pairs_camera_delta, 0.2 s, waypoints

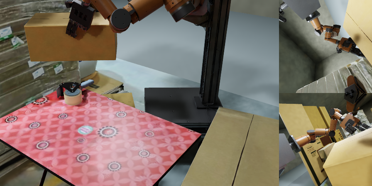R -307 -590 2206, 20 36 -91, 30 -91 -29, 150, tips -93 -45 167, -190 -207 95, -165 -230 94, -37 -90 43, -19 -109 36. L -362 -504 1958, 2 -62 78, 22 77 60, 151, tips -97 46 167, -192 210 93, -166 233 92, -37 91 42, -18 109 35. Base. Camera 946, 0 -87 -49

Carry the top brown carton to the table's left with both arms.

R: position x=+0 y=-1 z=-1 rotation rx=+0.0 ry=-0.1 rz=+0.0 thumb thumb_x=-1 thumb_y=-1 thumb_z=+0 index index_x=+0 index_y=+0 index_z=+0 middle middle_x=+0 middle_y=+0 middle_z=+0 ring ring_x=+0 ring_y=+0 ring_z=-1 little little_x=+0 little_y=+0 little_z=+0 | L: position x=+0 y=+0 z=+0 rotation rx=-0.1 ry=+0.0 rz=+0.0 thumb thumb_x=+1 thumb_y=+0 thumb_z=+0 index index_x=+0 index_y=+0 index_z=+0 middle middle_x=+0 middle_y=+0 middle_z=+0 ring ring_x=+0 ring_y=+0 ring_z=+0 little little_x=+0 little_y=+0 little_z=-1 | base forward=+0 left=+3 turn_left=+0.1
